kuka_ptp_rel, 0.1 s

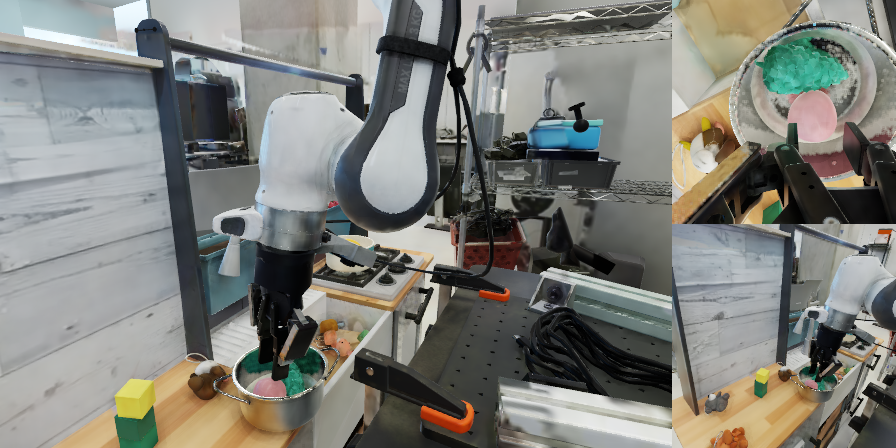R joints -13 45 13 -126 -42 176 -30, 514 86 75, 11 10 -99, -92 38 -6, 37. Camera 209 417 382, 51 -82 -25, -85 -53 0

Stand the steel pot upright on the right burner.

PTP_REL {A1 7.77, A2 0.12, A3 -6.96, A4 -1.10, A5 -3.39, A6 3.02, A7 3.87}
GRIP(30.6)
